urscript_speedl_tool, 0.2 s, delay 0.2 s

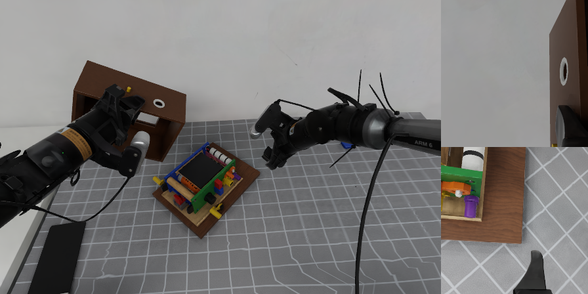R 118 479 409, -27 85 45, 61 -21 76, 53. L -164 284 360, 38 18 91, -49 87 3, 6. Camera 597, -2 75 66, 100 3 0

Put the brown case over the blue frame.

speedl(in_tool([0.021, -0.046, -0.065, 0.28, -0.06, 0.63]), a=5) # right
rq_move(118) # right
speedl(in_tool([0.130, -0.051, -0.031, 0.28, 0.34, 0.54]), a=5) # left
rq_move(255) # left
